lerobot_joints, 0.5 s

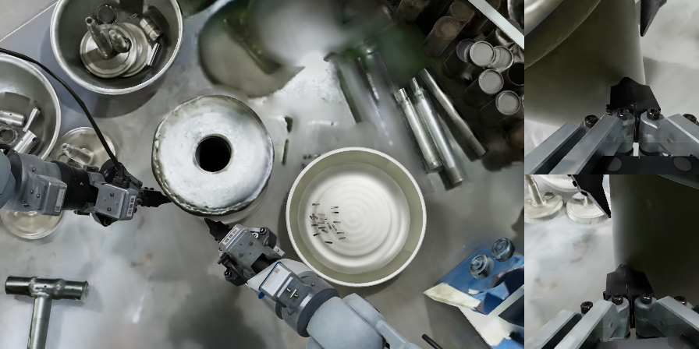R joints -77 68 -6 93 5 -12 -3, 356 20 114, 63 53 -57, 66 -75 2, 0. L joints 38 -58 12 -62 7 -29 67, 398 73 126, -14 -73 -67, -90 37 -23, 0. Camera 256 -44 1160, 15 -3 -99, -17 -99 0
{"right_j1.pos": -77.1, "right_j2.pos": 67.9, "right_j3.pos": -6.4, "right_j4.pos": 92.5, "right_j5.pos": 4.6, "right_j6.pos": -11.5, "right_j7.pos": -3.0, "right_grip.pos": 0, "left_j1.pos": 38.3, "left_j2.pos": -58.4, "left_j3.pos": 12.4, "left_j4.pos": -62.3, "left_j5.pos": 7.4, "left_j6.pos": -28.8, "left_j7.pos": 67.3, "left_grip.pos": 0}

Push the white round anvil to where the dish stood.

{"right_j1.pos": -75.7, "right_j2.pos": 67.3, "right_j3.pos": -4.9, "right_j4.pos": 92.3, "right_j5.pos": 5.4, "right_j6.pos": -11.6, "right_j7.pos": -3.3, "right_grip.pos": 0, "left_j1.pos": 38.0, "left_j2.pos": -60.0, "left_j3.pos": 11.4, "left_j4.pos": -62.3, "left_j5.pos": 7.1, "left_j6.pos": -29.0, "left_j7.pos": 66.2, "left_grip.pos": 0}
